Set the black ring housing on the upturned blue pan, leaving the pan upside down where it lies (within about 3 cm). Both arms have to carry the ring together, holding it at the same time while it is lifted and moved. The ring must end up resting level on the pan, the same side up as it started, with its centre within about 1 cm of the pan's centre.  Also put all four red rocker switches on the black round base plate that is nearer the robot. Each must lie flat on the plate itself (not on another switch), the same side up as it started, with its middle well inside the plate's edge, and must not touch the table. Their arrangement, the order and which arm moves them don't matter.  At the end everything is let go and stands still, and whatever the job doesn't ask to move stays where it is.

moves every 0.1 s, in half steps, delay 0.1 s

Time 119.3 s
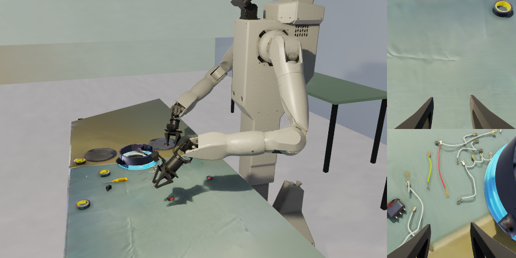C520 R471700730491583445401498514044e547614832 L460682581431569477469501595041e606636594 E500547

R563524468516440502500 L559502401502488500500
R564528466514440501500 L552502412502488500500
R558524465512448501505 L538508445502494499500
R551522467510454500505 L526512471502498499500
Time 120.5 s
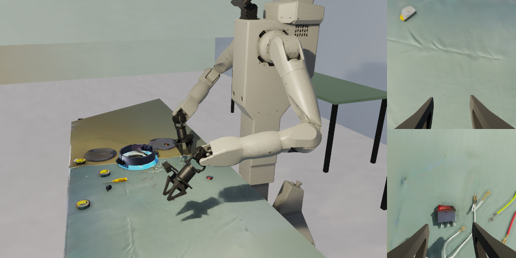C520 R492708720520592465413500450048e536617824 L473681557433568470460500591041e616630587 E500547

hold
hold
hold
R504514499500492500500
R509528498500486500500
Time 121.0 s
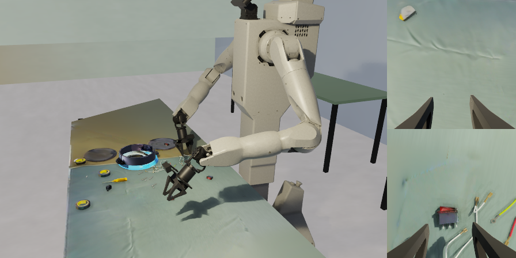C520 R493709720521591465414500449048e536617823 L473681557433568470460500591041e616630587 E500547

R509540498502488499500
R504540493500492500500
R498528493
R497518495
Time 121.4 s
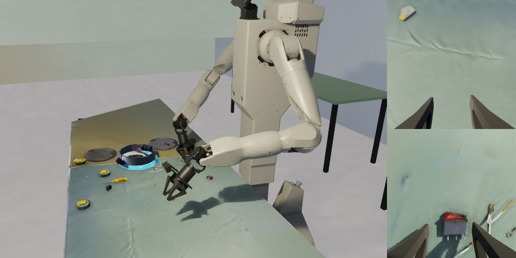C520 R495716720524591467417501444048e535619821 L473681557433568470460500591041e616630587 E500547

R499512498
R499510498
R501504496500498500467
R500502498500498500467
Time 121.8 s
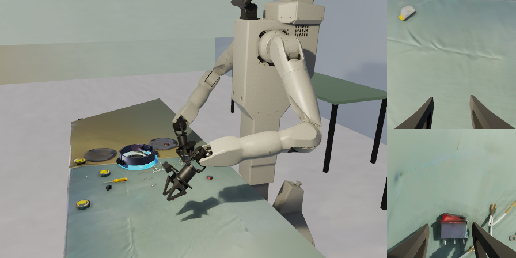C520 R494719720524591467417501444042e535620820 L473681557433568470460500591041e616630587 E500547

R500500498500500500480
R500502498500500500489
R500500498500500500489
R499500498500500500489
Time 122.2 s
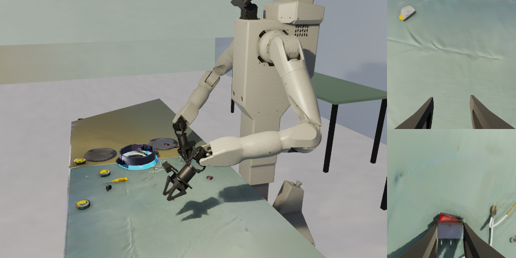C520 R494719720524591466418501443027e535620819 L473681557433568470460500591041e616630587 E500547

hold
hold
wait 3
R497476505500506500490
R494452507500512500490
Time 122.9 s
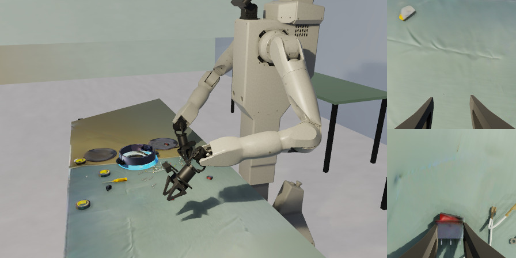C520 R494718720524591466417501444027e535620820 L473681557433568470460500591041e616630587 E500547

R474438539502520500490
R461438567502524500490
R442462601502530500490
R435490622502532500490
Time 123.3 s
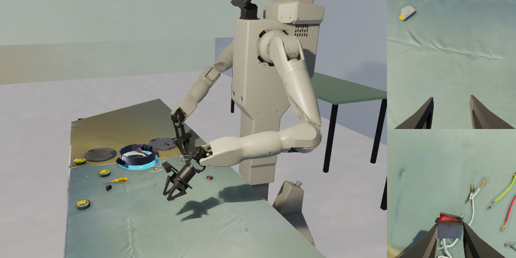C520 R487706726518591463410499456027e536614827 L473681557433568470460500591041e616630587 E500547

R433506630504534499490
R434508628502534499490
R431504623502534500490
R429502623502534500490
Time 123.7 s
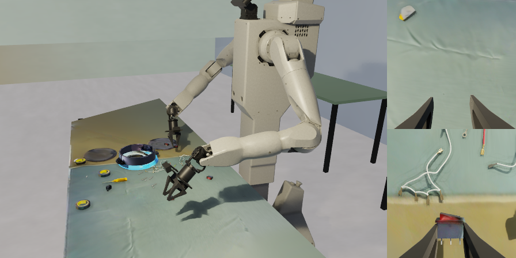C520 R472706749509591460402500479027e540606835 L473681557433568470460500591041e616630587 E500547

R429502621502532499490e514486518
R429504623502534499490e512492511
R434506618500534498490
R440510617500532498490
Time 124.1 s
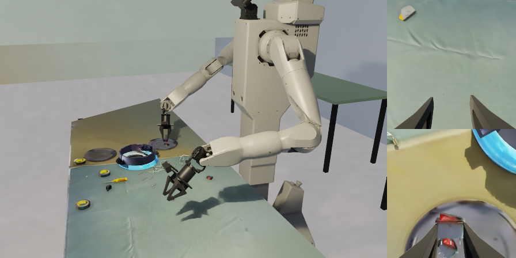C520 R456705773499592460400500503027e541603839 L473681557433568470460500591041e616630587 E500547

R441510607500526500490
R440508592500518500490
R461528560500510500490
R471544526
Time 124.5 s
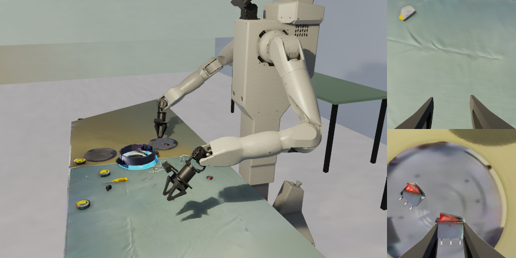C520 R445708795493592462402501519027e540603838 L473681557433568470460500591041e616630587 E500547

R489544502
R501536488
R502516492
R497502497
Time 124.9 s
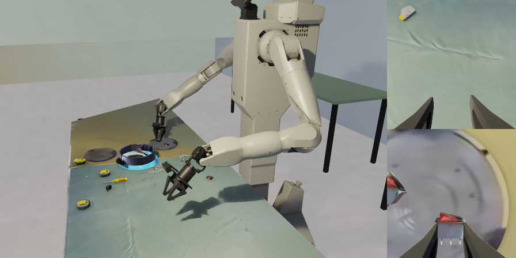C520 R444716795493592461402501520027e538608833 L473681557433568470460500591041e616630587 E500547

R495496505
R495496503
R498496501
R496496501
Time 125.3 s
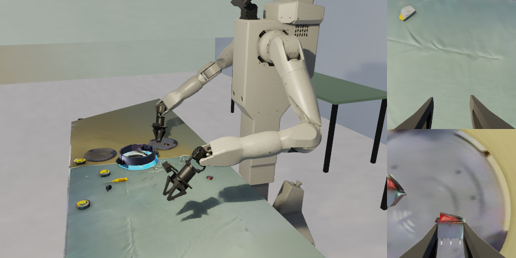C520 R443716795493592460402501520027e538608833 L473681557433568470460500591041e616630587 E500547

R498496501
hold
hold
hold
hold
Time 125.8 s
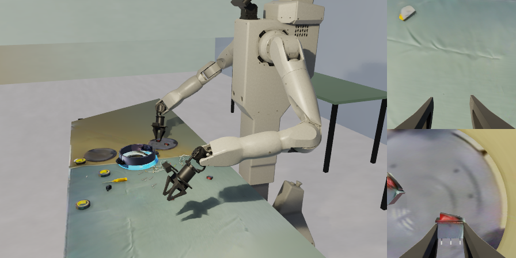C520 R443716796492592461402501520027e538608833 L473681557433568470460500591041e616630587 E500547

hold
R500500500500500500519
R500500500500500500519
R500498500500500500514
hold
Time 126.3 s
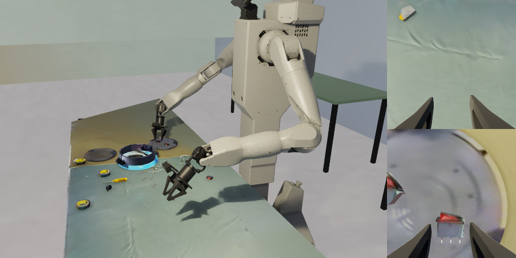C520 R443716796492592461402501520043e538608833 L473681557433568470460500591041e616630587 E500547

R505478495
R509456488498502500500
R529454458498502501500
R551468434498504501500
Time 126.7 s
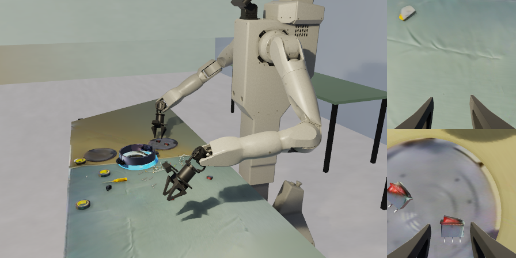C520 R443710793491591460402499521044e540605836 L473681557433568470460500591041e616630587 E500547

R581492405496502499500
R593510389495502497500
R594514385495504497500
R588510386494504499500
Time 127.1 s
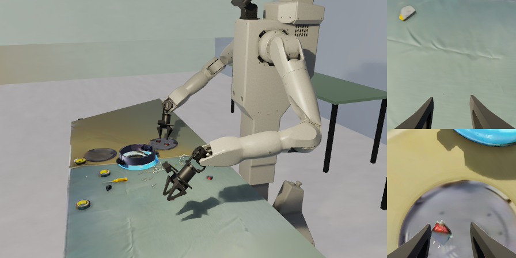C520 R455707775488590458403498524044e546603840 L473681557433568470460500591041e616630587 E500547

R586506383494504499500
R585506381492504498500e539542485
R585506381492502500500e543548477
R589510380492504498500
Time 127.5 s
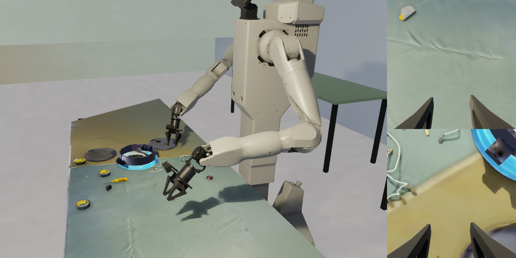C520 R470706752485588455404498528044e552608839 L473681557433568470460500591041e616630587 E500547

R595512381495504497500
R589508380494504499500
R585504379492504500500
R585504379492504500500
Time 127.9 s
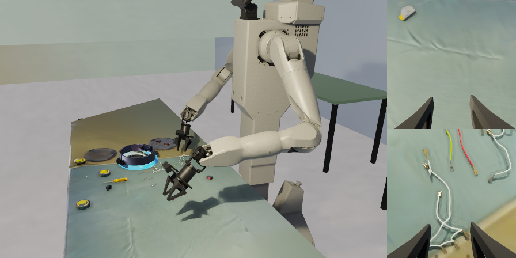C520 R485708730483586452405499532044e559618833 L473681557433568470460500591041e616630587 E500547

R587504379492504498500
R586504377492504498500
R583502378494504501505
R583502378494504501505
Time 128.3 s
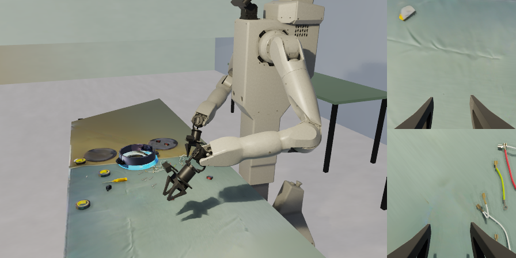C520 R501709707480584449406499535045e567629823 L473681557433568470460500591041e616630587 E500547

R586500377492504498500
R583500378492504498500
R577500387492504498500
R571500396494504499500
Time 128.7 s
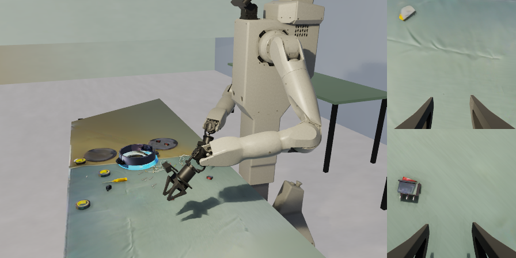C520 R516709684478582446407500538047e576639809 L473681557433568470460500591041e616630587 E500547

R549500426
R532502452498502500500
R510502484
R502504499
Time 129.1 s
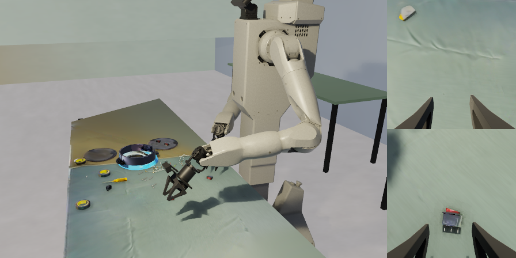C520 R525708670477580444408501539047e582645799 L473681557433568470460500591041e616630587 E500547

R503504503
R503504503
R501504502
hold
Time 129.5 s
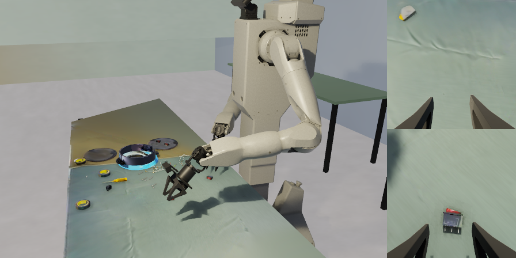C520 R525708670477580444408501539047e582645799 L473681557433568470460500591041e616630587 E500547

hold
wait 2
R497514497
R492526492
R492538492
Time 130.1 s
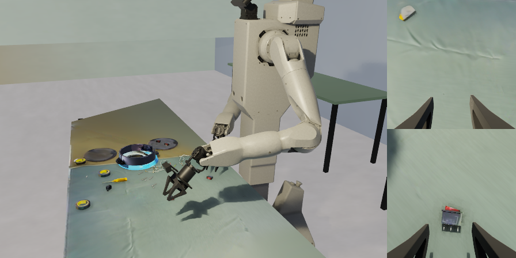C520 R525711671477581446408501540047e582645798 L473681557433568470460500591041e616630587 E500547

R493536488
R496526491
R499518494
R501510494
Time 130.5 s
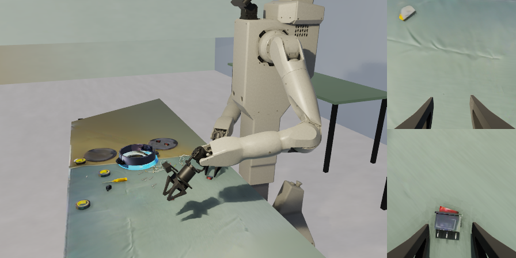C520 R524718671477581446408500540048e581646796 L473681557433568470460500591041e616630587 E500547

R501506494
R501502494498498500468
R502500492498498500468
R499500496498500500480
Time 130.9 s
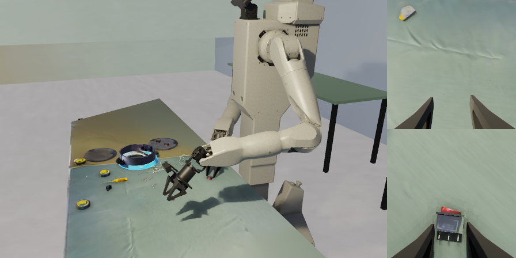C520 R524719670478581445408501539032e581646796 L473681557433568470460500591041e616630587 E500547

R497498497498500500489
R499500498498500500489e491500502
R499500498500500502488
hold
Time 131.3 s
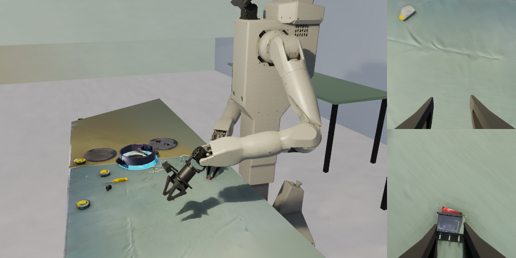C520 R524719670477580445408501539028e581646796 L473681557433568470460500591041e616630587 E500547

hold
hold
R500476502
R497454505
R478440530
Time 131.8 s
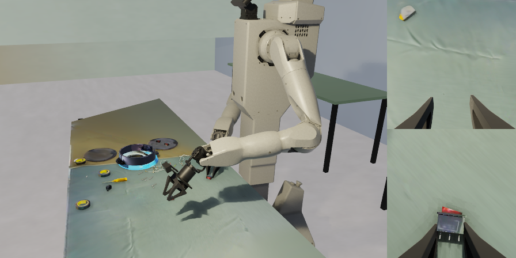C520 R524717670477580445408500539028e580645797 L473681557433568470460500591041e616630587 E500547

R460436552
R442464587
R431488605
R427502614
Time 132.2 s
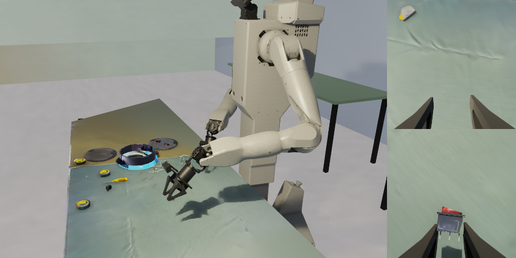C520 R515705680477579444408501539028e576641806 L473681557433568470460500591041e616630587 E500547

R422504615
R421502612
R421504612
R421506614
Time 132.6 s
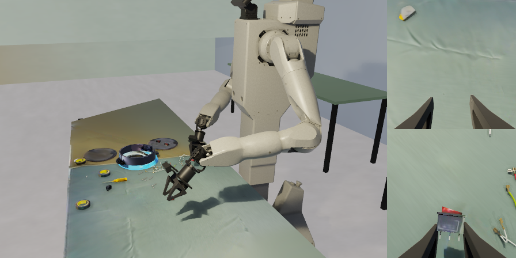C520 R500705702477580444408501539028e570632820 L473681557433568470460500591041e616630587 E500547

R421506614502502500490
R421502612
R421504614
R421504612
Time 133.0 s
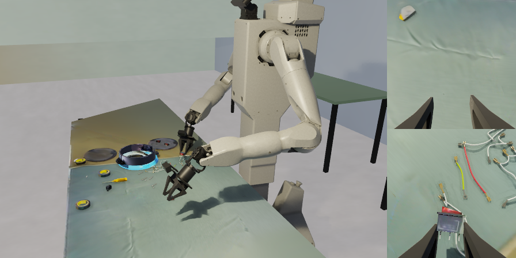C520 R485706723477579444408501539028e564622830 L473681557433568470460500591041e616630587 E500547

R419502614
R417500612
R417500612
R417500612e479482509
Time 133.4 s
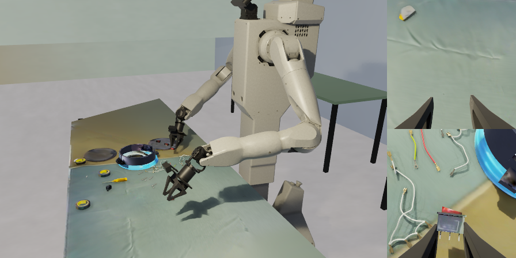C520 R470707745478580444408501539028e558615836 L473681557433568470460500591041e616630587 E500547

R417500612e478488505
R420504608
R425506605
R430506592502504500490
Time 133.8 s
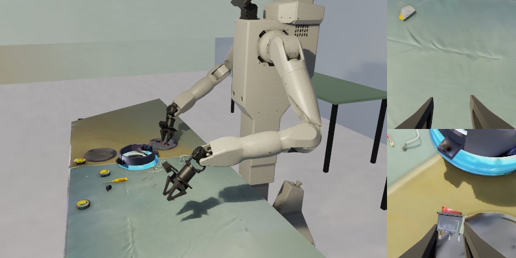C520 R454707766478580444408502539028e554612837 L473681557433568470460500591041e616630587 E500547

R435508579
R459528548
R476548523
R496548499
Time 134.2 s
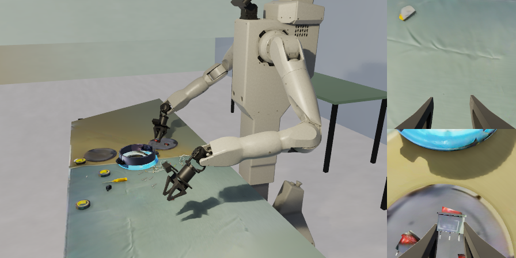C520 R442710782475580446409500541028e548612834 L473681557433568470460500591041e616630587 E500547

R505540489
R502520492
R499506498
R496498501
